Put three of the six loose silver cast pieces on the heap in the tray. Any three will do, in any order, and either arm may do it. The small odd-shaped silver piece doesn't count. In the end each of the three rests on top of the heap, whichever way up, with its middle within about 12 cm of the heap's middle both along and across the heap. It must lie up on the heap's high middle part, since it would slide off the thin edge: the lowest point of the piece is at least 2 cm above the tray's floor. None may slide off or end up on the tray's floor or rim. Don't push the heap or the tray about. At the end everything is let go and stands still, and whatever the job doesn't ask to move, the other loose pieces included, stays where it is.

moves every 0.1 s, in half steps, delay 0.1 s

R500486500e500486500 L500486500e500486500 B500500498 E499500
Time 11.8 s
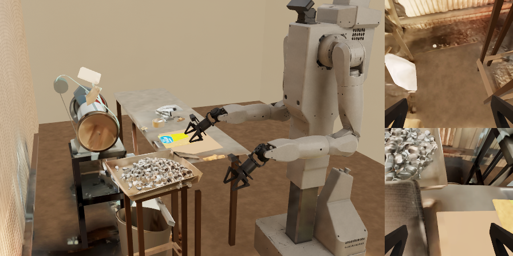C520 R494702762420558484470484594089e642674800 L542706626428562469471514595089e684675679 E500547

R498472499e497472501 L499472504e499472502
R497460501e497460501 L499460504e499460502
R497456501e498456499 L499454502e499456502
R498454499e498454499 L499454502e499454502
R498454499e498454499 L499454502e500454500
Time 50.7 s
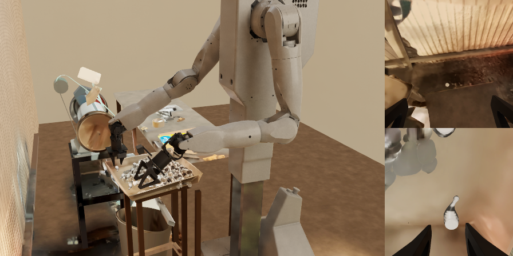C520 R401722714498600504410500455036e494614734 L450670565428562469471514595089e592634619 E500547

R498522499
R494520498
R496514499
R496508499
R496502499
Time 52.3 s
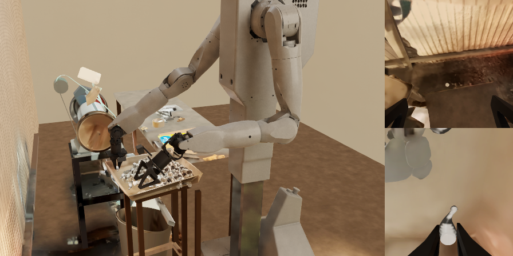C520 R400728714498600504411500454018e489611727 L450670565428562469471514595089e592634619 E500547

R500500500500500500494
R500500500500500500494
R500488500500500500494
R500474500500500500504
R497444501
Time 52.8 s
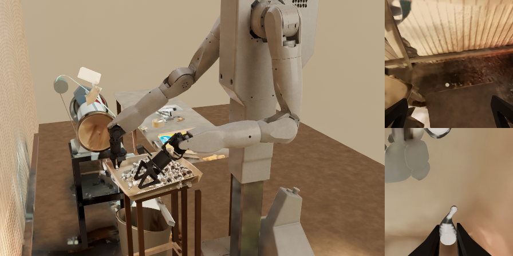C520 R399725712497600504412499453018e491612729 L450670565428562469471514595089e592634619 E500547

R505430512499502497500
R525426506492504498500
R528448503492504498500
R549446493490504497500
R543464497495504496500
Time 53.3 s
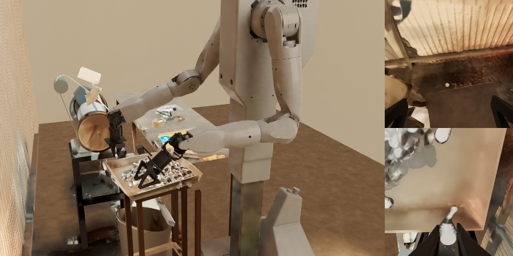C520 R402708712499600500411499455018e500618743 L450670565428562469471514595089e592634619 E500547

R566482484490502497500
R560502490493502496500
R585504479490504492500
R567508488492504493500
R580508480489504494500e558518534
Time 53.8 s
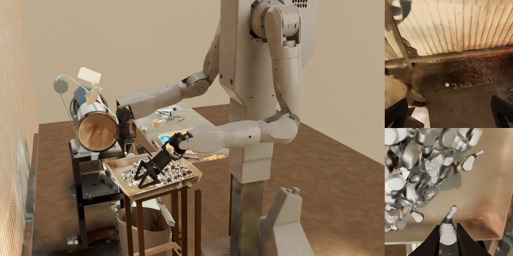C520 R416704708502600493410499457018e513623750 L450670565428562469471514595089e592634619 E500547

R595510478490504492500e568518537
R593506478491504495500
R594520482494502494500
R570532485
R546536488
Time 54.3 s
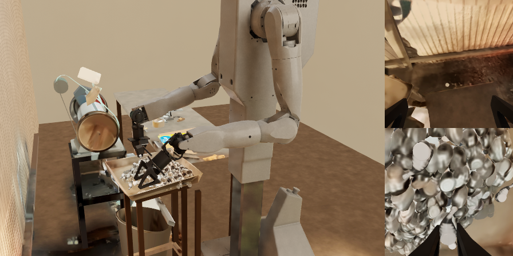C520 R436706703506599486409500460018e526627757 L450670565428562469471514595089e592634619 E500547

R521530492
R510522495
R504512499500502500523
R502506501500500500523
R501502498500500500516
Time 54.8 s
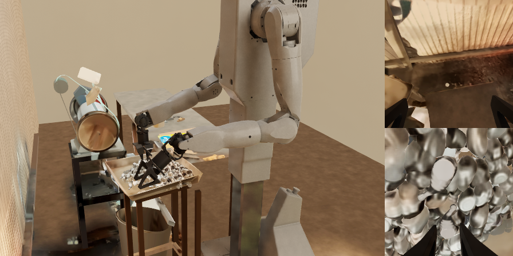C520 R440711702507599485408500461032e530628756 L450670565428562469471514595089e592634619 E500547

hold
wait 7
R499490502
R500478500
R501448498
R501426498
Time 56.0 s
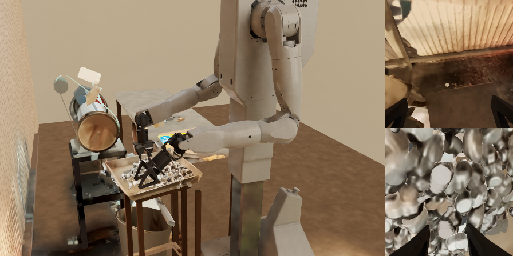C520 R440707700506599485408500460040e530628757 L450670565428562469471514595089e592634619 E500547

R502414492
R506414481
R507434477
R506458483e491492520
R504482495e490492518
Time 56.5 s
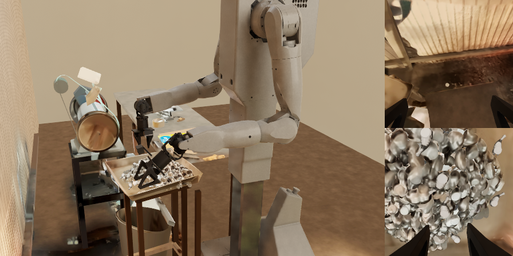C520 R441690696506599485408499461040e531627760 L450670565428562469471514595089e592634619 E500547

R500492506
R494494506
R497496503
R497496501
R497496501
R497496501
hold
